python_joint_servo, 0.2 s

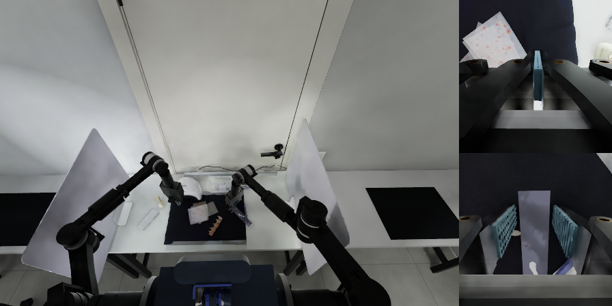R joints -13 108 -16 81 73 -4, 549 -57 16, 11 5 -99, 64 -77 4, 39. L joints -3 63 -66 90 -88 -24, 512 239 136, 7 -2 -100, 25 97 0, 0. Camera -67 -33 1206, 66 -1 -75, -1 -100 0
right.servo_j([-0.219, 1.889, -0.287, 1.415, 1.275, -0.071])
right.gripper.move(0.039)
left.servo_j([-0.045, 1.092, -1.156, 1.573, -1.540, -0.416])
left.gripper.move(0.000)

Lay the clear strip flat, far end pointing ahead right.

right.gripper.move(0.034)
